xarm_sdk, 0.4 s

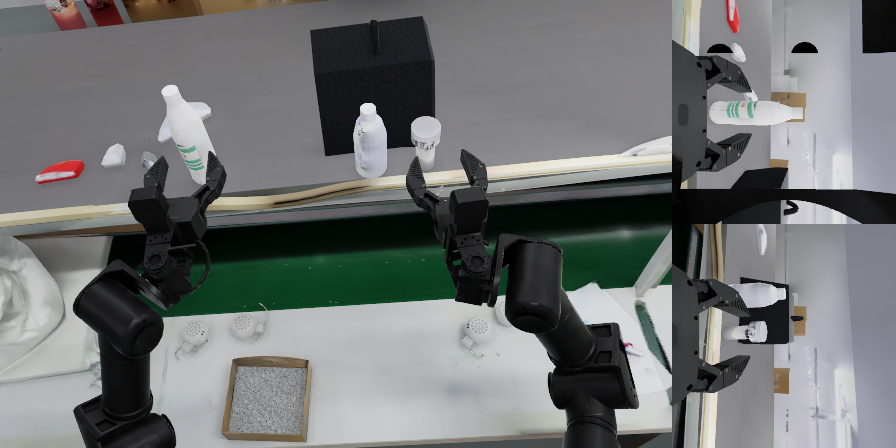R 637 -115 583, 99 10 -7, 10 -99 0, 78. L 665 340 607, 100 4 -7, 4 -100 0, 82. Camera 2 22 1335, 56 6 -83, -3 -100 -9
right.set_servo_cartesian([637.1, -115.1, 583.2, -176.9, -86.1, 2.8])
right.set_gripper_position(618)
left.set_servo_cartesian([664.8, 340.3, 606.9, 178.3, -85.9, 3.9])
left.set_gripper_position(649)

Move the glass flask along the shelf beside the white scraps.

right.set_servo_cartesian([640.1, -108.1, 584.9, -176.3, -86.1, 2.1])
right.set_gripper_position(614)
left.set_servo_cartesian([664.8, 340.3, 607.1, 176.9, -85.9, 5.2])
left.set_gripper_position(650)
